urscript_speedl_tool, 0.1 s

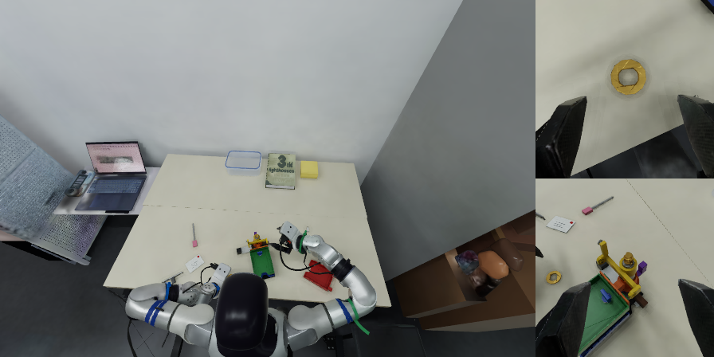R 13 802 346, -77 50 39, 45 0 89, 60. L -191 974 229, 24 86 45, 88 1 -48, 64. Camera 1021, -2 79 62, 100 2 0

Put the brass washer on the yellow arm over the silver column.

speedl(in_tool([0.000, 0.000, 0.000, 0.00, 0.00, 0.00]), a=5) # right
rq_move(65) # right
speedl(in_tool([0.002, 0.009, -0.002, 0.02, 0.01, -0.13]), a=5) # left
rq_move(52) # left
